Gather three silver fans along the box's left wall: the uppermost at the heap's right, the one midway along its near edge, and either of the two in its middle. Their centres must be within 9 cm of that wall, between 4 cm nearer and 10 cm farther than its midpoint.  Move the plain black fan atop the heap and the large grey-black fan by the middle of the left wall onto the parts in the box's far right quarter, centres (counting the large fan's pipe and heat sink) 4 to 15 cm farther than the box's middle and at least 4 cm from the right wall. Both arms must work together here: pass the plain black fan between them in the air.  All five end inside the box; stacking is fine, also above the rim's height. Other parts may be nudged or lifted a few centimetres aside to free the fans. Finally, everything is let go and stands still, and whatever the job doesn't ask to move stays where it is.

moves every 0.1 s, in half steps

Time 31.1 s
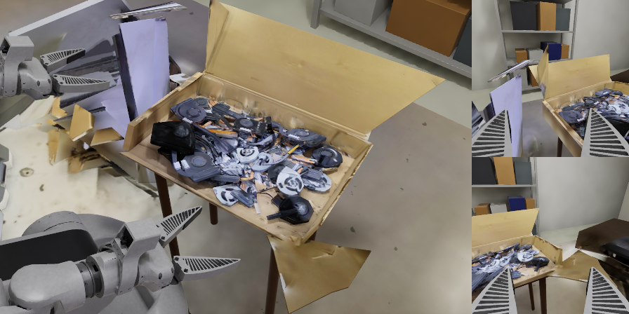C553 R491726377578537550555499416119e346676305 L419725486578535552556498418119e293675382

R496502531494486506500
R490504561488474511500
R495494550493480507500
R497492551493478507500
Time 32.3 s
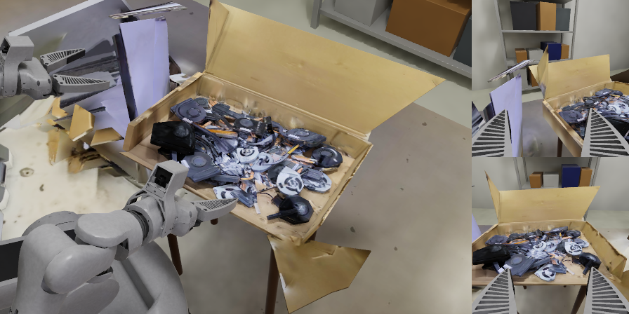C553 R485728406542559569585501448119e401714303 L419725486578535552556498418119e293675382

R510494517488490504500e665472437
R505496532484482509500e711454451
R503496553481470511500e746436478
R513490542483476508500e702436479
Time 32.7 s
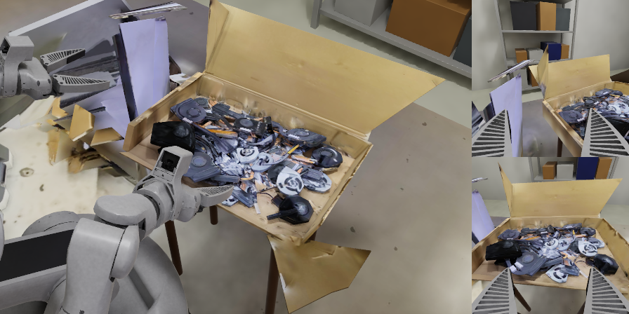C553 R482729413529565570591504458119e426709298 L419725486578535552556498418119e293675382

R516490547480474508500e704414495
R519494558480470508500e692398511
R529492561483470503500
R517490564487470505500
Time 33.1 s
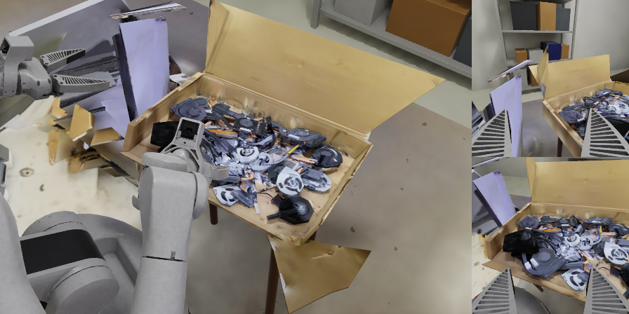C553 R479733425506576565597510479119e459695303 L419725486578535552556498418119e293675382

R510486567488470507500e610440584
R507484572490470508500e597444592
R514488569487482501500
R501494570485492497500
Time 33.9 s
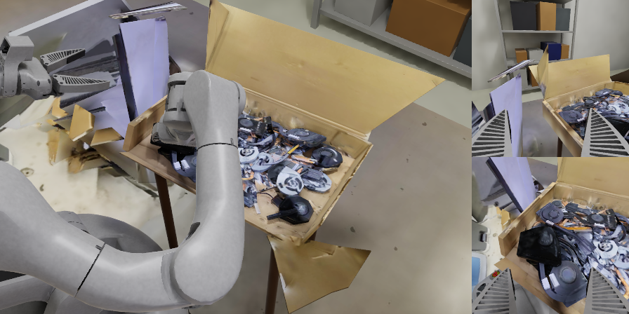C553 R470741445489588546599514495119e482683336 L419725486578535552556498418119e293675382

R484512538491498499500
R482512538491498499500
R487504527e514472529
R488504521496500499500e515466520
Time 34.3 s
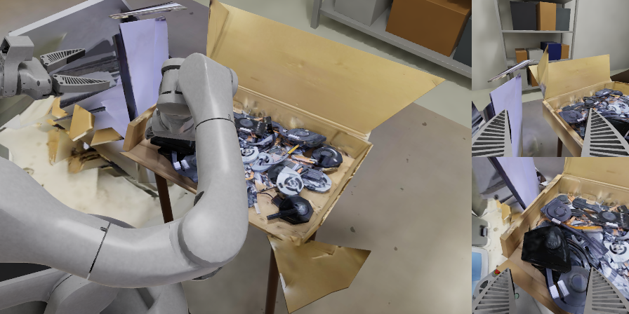C553 R466745449488591540599515496119e484678343 L419725486578535552556498418119e293675382

R497502522497500498500
R493502522497498498500
R489508517e510472521
R489506512497500501500e514466514
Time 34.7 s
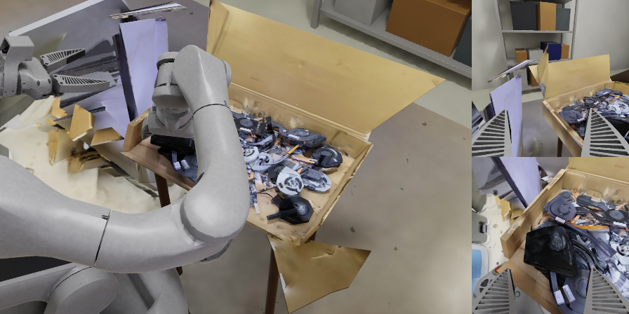C553 R463748452488592537599514496119e486675348 L419725486578535552556498418119e293675382

R503494517498500499500
R498496513
R492502509
R491506506497500501500e508474510
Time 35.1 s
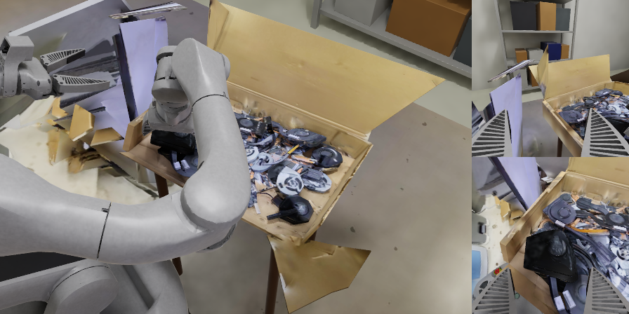C553 R462748454488593535599514496119e487672350 L419725486578535552556498418119e293675382

R494506506e511468512
R504490512
R502492508
hold
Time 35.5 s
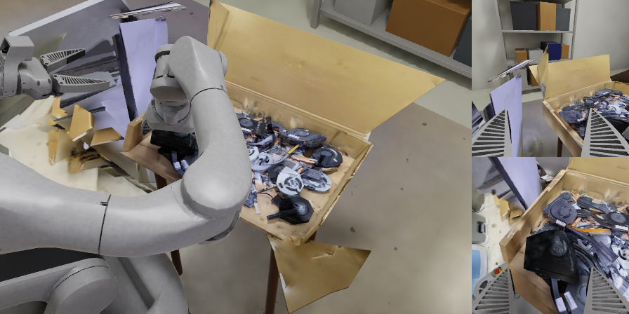C553 R462748455489593535599514496119e488669351 L419725486578535552556498418119e293676383

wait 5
R498520506 L507500497501506503500
R497540515500498500500 L514500493501512503500
R494550516 L531500487501522506500e463530574
R491548513500498500500 L541500482503532507500e458542602
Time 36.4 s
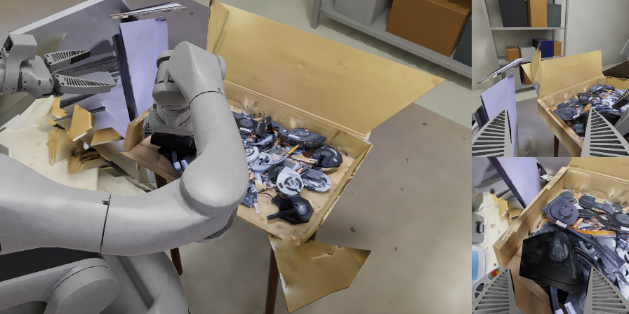C553 R462755458489593536599514497119e486671353 L422726485581538544547500412119e290680391

R492536512e497506505 L550498476504538508500
R493528507e499498504 L552496477503536507500
R504510512 L549496480503536507500
R504506508 L549494480504536508500
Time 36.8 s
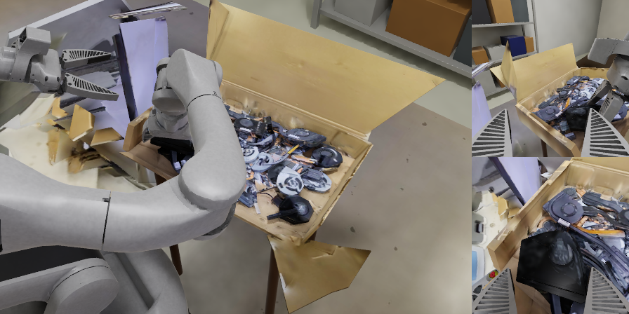C553 R461759459488593535599514497119e486672354 L431726480588543523524504403119e288690411

R502504504 L549498480503536509500
R502502501 L549498480503536509500
R501502498501500498460 L547498484504536508500
R501502498501500498460e505488496 L547496484504536508500
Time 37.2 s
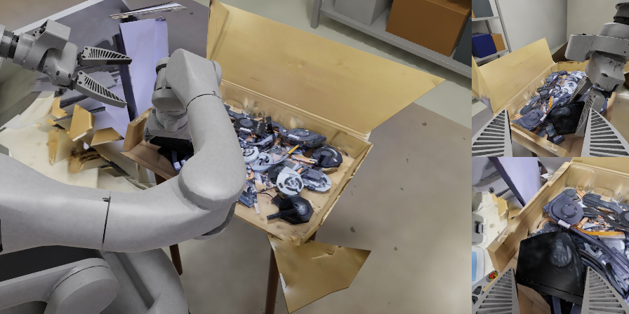C553 R461760460488593536599514497109e486672354 L439727476588548501498506400119e292697435

R501502498500500500460e506486499 L546498485504536508500
R506500499500500500460 L545498487504534508500
R506484499500500500460 L545498487503534509500
R504470498 L546498485505536511500e558476626
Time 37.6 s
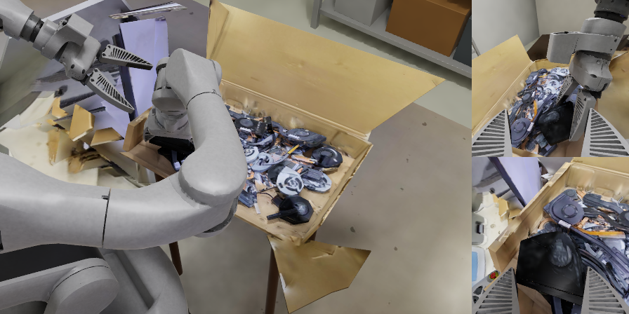C553 R461758459488593536599514497109e487670354 L448728471582554481473506404119e302697458

R511450495501496498490 L544496489506536509500
R517438492502492497490 L543496490506534509500
R535444480507474493490 L544494491504534508500
R550456469511458491490 L546492492506536506500
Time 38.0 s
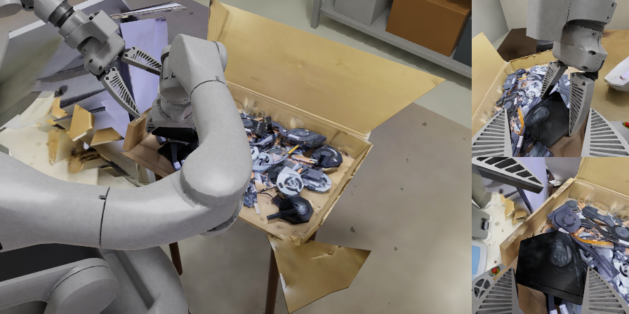C553 R465748458486591538599511511109e489664350 L456730466571560462450505414119e316691479

R562468455510454492490e520456431 L545490497506534506500
R563466453512454493490e516446422 L547488498507534507500e585426589
R568458459516454491490e513446420 L549486499506534506500e591418583
R568454459516452491490e505456424 L550482512508532506500
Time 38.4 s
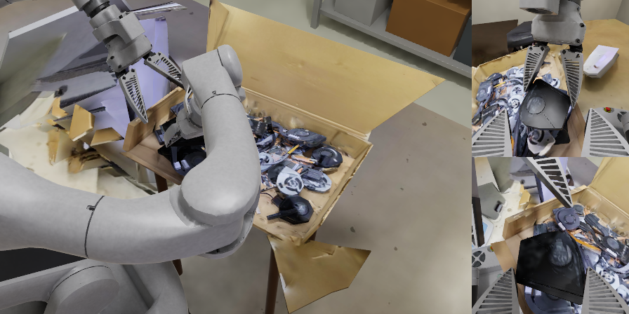C553 R475743449477589539591505542109e491657338 L463732461554565446429500430119e333679495

R551464471510466492490 L552478509508532503500
R536476486508482496490 L557474505506532502500
R519488493504492498490 L548476501504524501500e588456530
R511496498 L539476502504516498500e562452522
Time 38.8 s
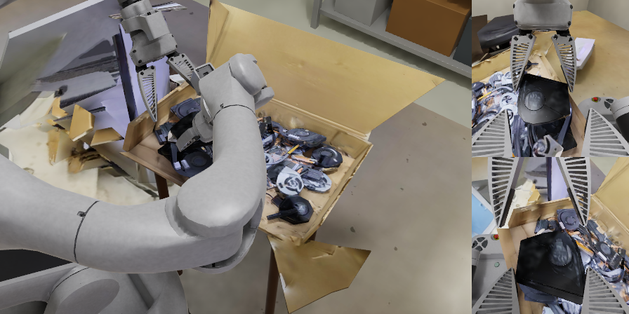C553 R480739446474588540585501553109e492653332 L470731459539568438416499445119e352673502

R504498501 L523480513504506498500
R504500501 L511484509
R506500499 L503494499
R504500501
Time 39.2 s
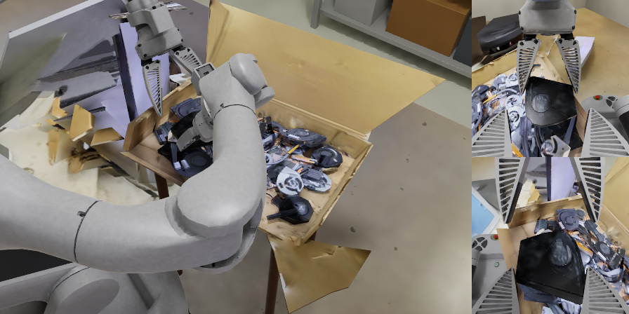C553 R481739446474588540585501553109e492653332 L472729461539569439415500447119e355670503

hold
hold
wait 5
L509516487
L518532473501500503500
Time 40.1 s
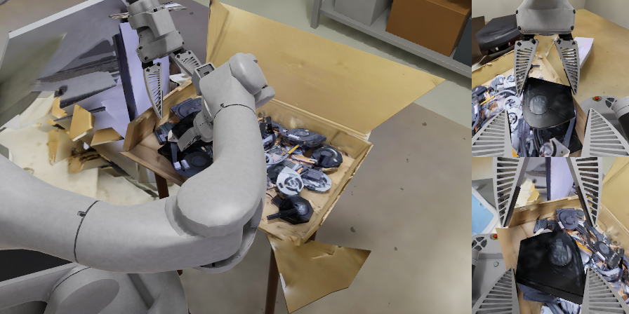C553 R481739446474588540585501553109e492653332 L473731459538569438415499447119e356670503

L522540471
L522536474503500502500e524488504
L518528481e517478507
L519510496
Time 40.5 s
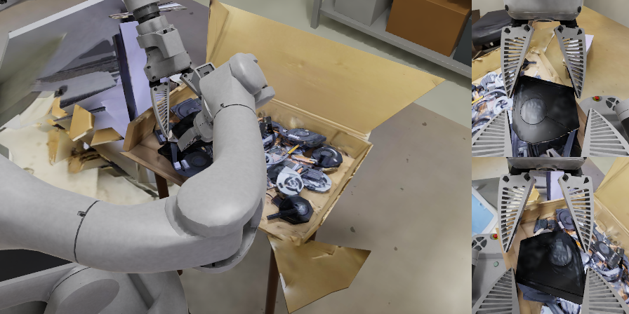C553 R481739446474588540585501553109e492653332 L476738453536570438415498447119e360670503

L518508495
L511514488
L508510496e502488504
L504506501e499486504
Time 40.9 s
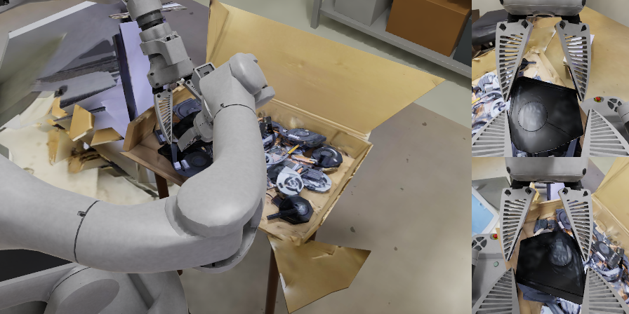C553 R481739446474588540585501553109e492653332 L477741450536570438415497447119e362670503

L506494509502498497460
L504496505501498498460
L502498504501500498460
L502498504501500498460
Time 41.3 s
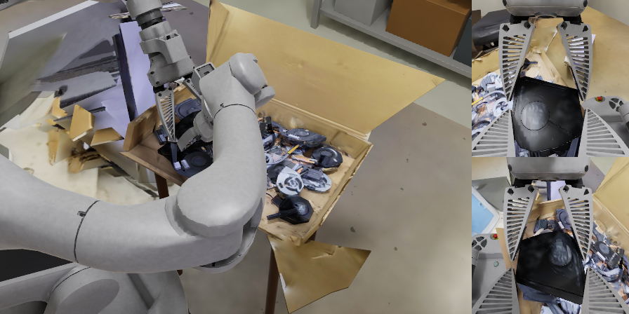C553 R481739447474588540585501553109e492653332 L478741451537570439415498447108e362669503

L502498504501500498460
L503498502
L503498502
L502498504
L502498504
L503498502
L503498502
L502498504
L502498504
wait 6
R499500497500500500514
R499500497500500500512
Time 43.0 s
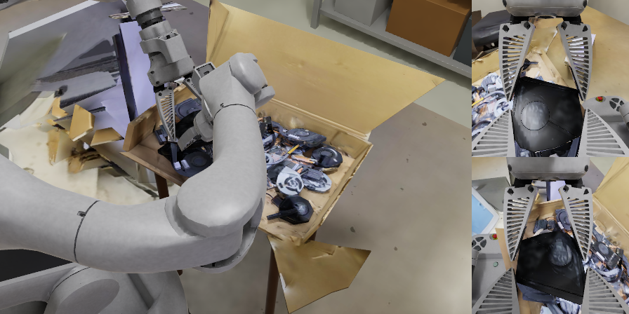C553 R481738447475588540585500553112e492653332 L478740451537570439415499447108e362669503

R499500497500500500511
R498500496
R501488491 Le503478507
R504476486 Le502474508
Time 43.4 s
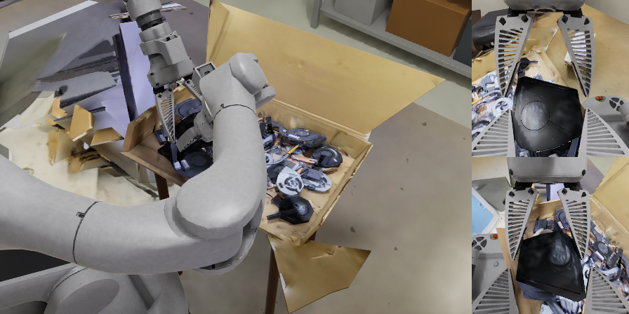C553 R482737446475588540585500553118e491652331 L478741451537570439415499447108e362668503

R514454476 L502492504
R520438467 L503494499
R532448456498514496500 L509502497497494501490
R539468449496526495500 L521506497496488502490
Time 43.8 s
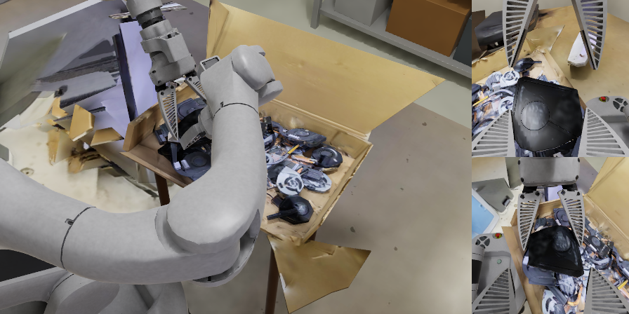C553 R486728439478589540588500548118e491648325 L480741453540570441417500444108e362666504

R542494437494536494500 L545514501496474507490e517506497
R547510430493542493500 L569520505496462507490e527516492
R545518422490544493500e484518453 L580524510497456508490
R544522421490544493500e482520459 L580526506494454508490
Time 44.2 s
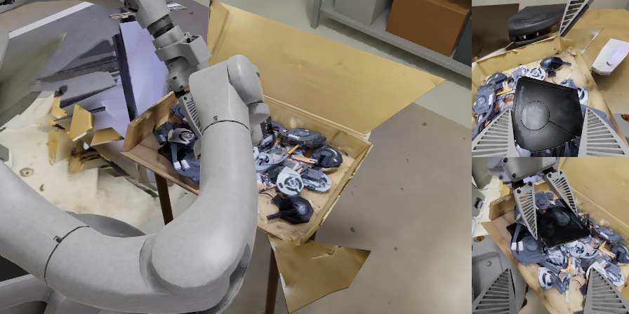C553 R495728426494591541598497520118e488649316 L495744457552571453436496423108e367670502

R540532416489544495500 L579530500493454510490
R540530419489544495500 L579532500493454510490
R540524426492542494500 L580532496493456510490
R540520430492538494500 L579534493492456512490
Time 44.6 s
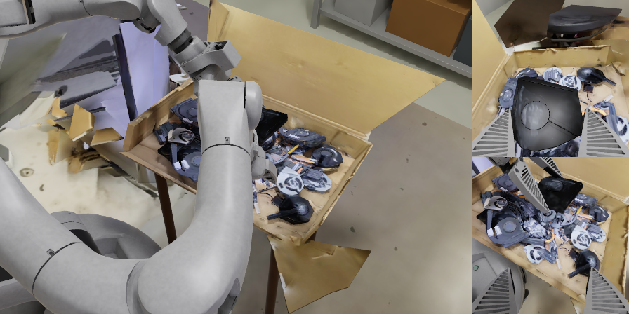C553 R503733411509593534599494490118e485651309 L512749462562573472466492406108e379680494

R529514450493528496500 L580534491491456511490
R520512467495518497500 L583532488492456509490
R511504488499508497500 L579534483492456509490
R506500499e497486493 L579532479492456509490
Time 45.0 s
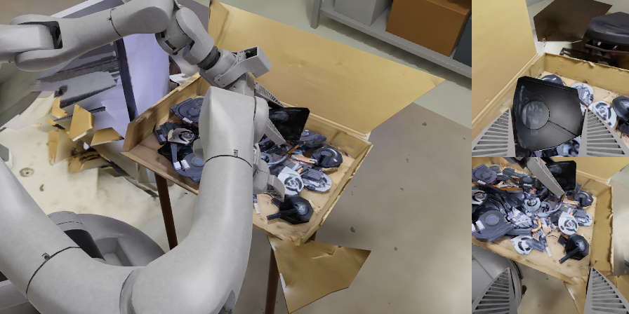C553 R506736405514594530598492480118e483651306 L529755467564576492501488401108e393688480

Re499484494 L565540479493466507490
R509486508 L554542476494476506490
R506492506 L533544486499488502490e532486478
L516548487e513490495
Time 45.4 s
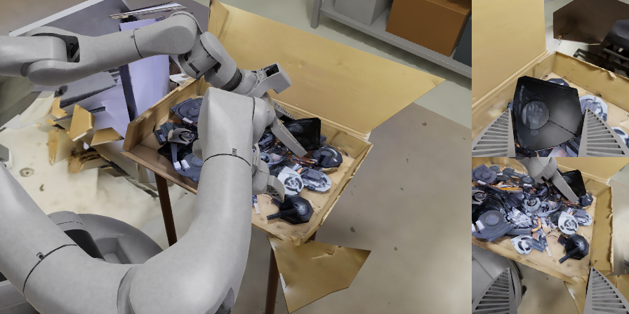C553 R507735405515594530597491479118e483649306 L537765464563578500516486402108e403688470

L503540499
L501528503
L501514498
Re500488500 L501506496
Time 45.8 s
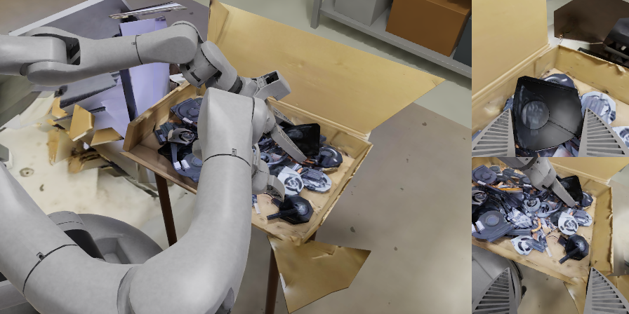C553 R507735405515594531597491479118e483649306 L538769465563578500517486402108e403688470

Re500488500 L501502496
R507488507 L501502496
R502494504 L501500496
L499500494
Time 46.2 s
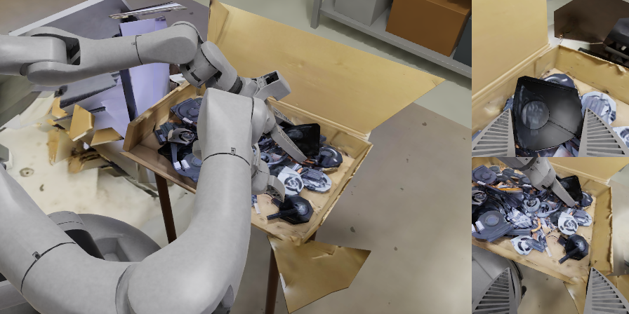C553 R507735405515594531597491479118e483648305 L538769465563578500517486402108e403688470

L499500494
L499502494
L498502496
L498502496
L498502496
L498502496
L499502494
L499502497
hold
L499502497497500501514
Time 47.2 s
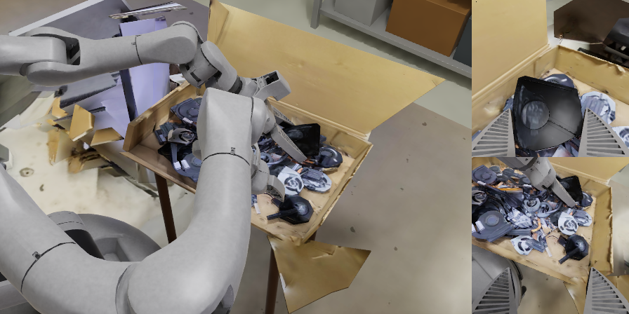C553 R507735405515594531597491479118e483648305 L537769465563578500516486402108e403688470

L501500496497500501513
L501498496500500500512
L501496496
L492484494
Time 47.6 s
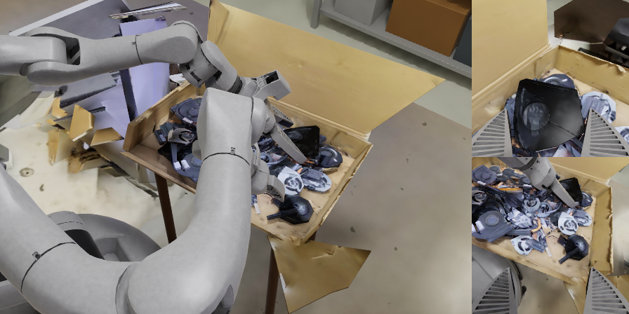C553 R507735405515594531597491479118e483648306 L537769465563578500517487402119e403688470

L483470496
L469452499498506499500
L458438501500510500500
L424448516503524499500
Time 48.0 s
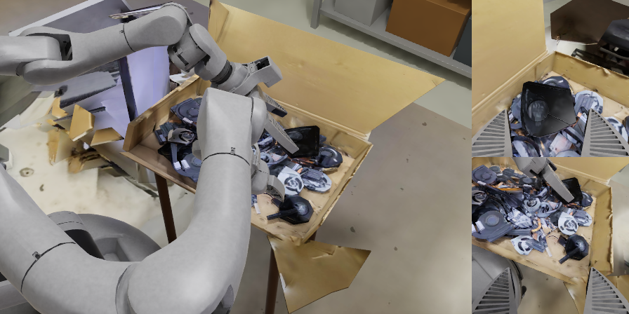C553 R507735405515594531597491479118e483648306 L531758465563577496510486402119e396690475

L395462523507538497500e403480598
L373480542508540498500e383456614
L374480555511538498500
L378484556511540498492
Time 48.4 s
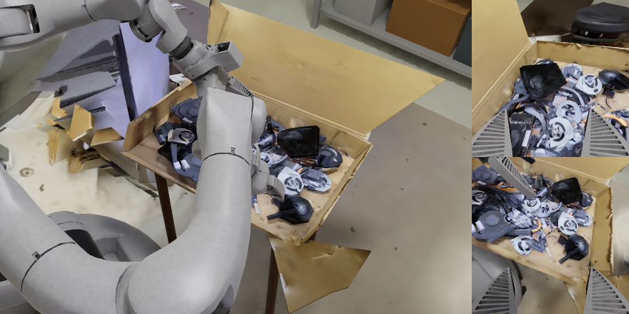C553 R507735405515594531597491479118e483648306 L507753468561577480481490402117e376682494

L379492554509540497492
L383506559511538495472
L382520553511540495477
L388530545509536497471
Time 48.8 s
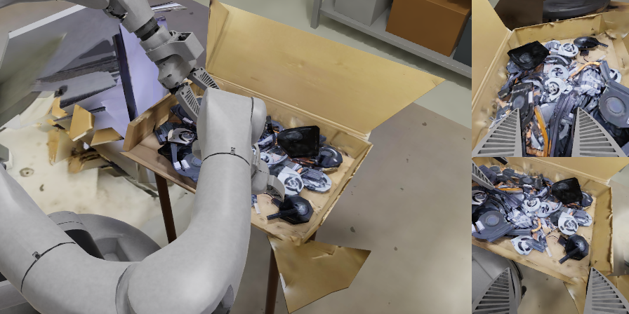C553 R507735405515594531597491479118e483648306 L484755477556576468453497412080e356669503

L397532542507532497483
L427526526504524498485
L453518519503514499500
L478508507503506499500
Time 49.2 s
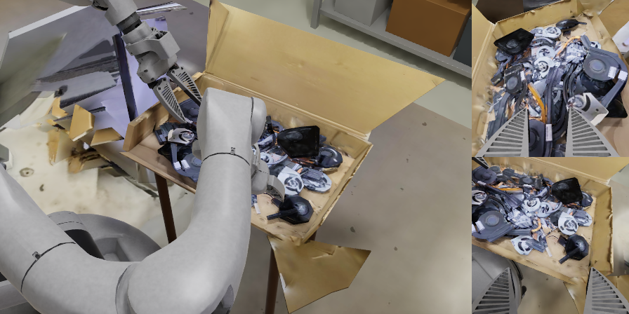C553 R507735405515594531597491479118e483648306 L472759482552577462441500419060e348664504

L491504503
hold
hold
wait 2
L510518492500502500486
